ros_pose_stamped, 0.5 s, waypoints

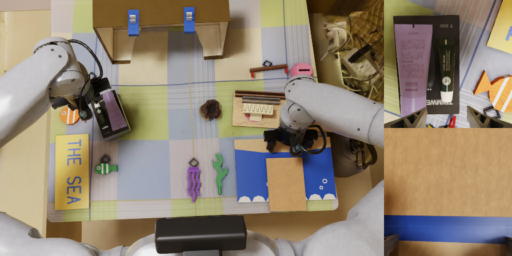R 254 -262 18, -34 0 -94, 2 100 0, 69. L 383 261 160, 0 0 -100, -33 94 -1, 26. Camera 91 11 1116, 22 -1 -98, -5 -100 0
right_pose: {position: {x: 0.2543, y: -0.2623, z: 0.0184}, orientation: {x: -0.012, y: -0.985, z: 0.000, w: 0.173}}
right_gripper: {position: 0.0687}
left_pose: {position: {x: 0.3827, y: 0.2609, z: 0.1595}, orientation: {x: -0.167, y: 0.986, z: -0.003, w: 0.001}}
left_gripper: {position: 0.0261}

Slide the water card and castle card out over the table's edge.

right_pose: {position: {x: 0.2859, y: -0.2617, z: 0.0192}, orientation: {x: -0.010, y: -0.985, z: 0.000, w: 0.172}}
right_gripper: {position: 0.0699}
left_pose: {position: {x: 0.3827, y: 0.2605, z: 0.1592}, orientation: {x: -0.170, y: 0.985, z: -0.002, w: 0.000}}
left_gripper: {position: 0.0256}
